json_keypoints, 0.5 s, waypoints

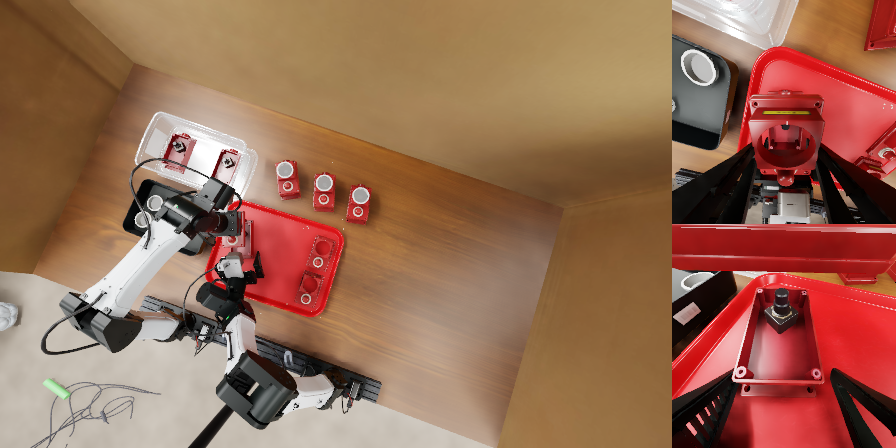R 258 156 18, 77 28 -57, 36 -93 2, 92. L 337 192 125, 0 0 -100, 37 -93 0, 56. Camera 365 -132 944, 10 4 -99, 34 -94 0
{"right": {"points": [165.6, 121.7, 86.5, 237.6, 208.2, 16.6, 278.3, 103.6, 19.3]}, "left": {"points": [336.5, 192.3, 244.5, 350.8, 156.7, 124.6, 322.4, 227.5, 124.4]}}

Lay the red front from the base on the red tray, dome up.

{"right": {"points": [153.3, 118.3, 135.9, 225.6, 207.7, 69.6, 266.7, 102.2, 68.8]}, "left": {"points": [339.4, 194.4, 250.3, 353.1, 163.2, 130.7, 329.3, 224.1, 130.0]}}
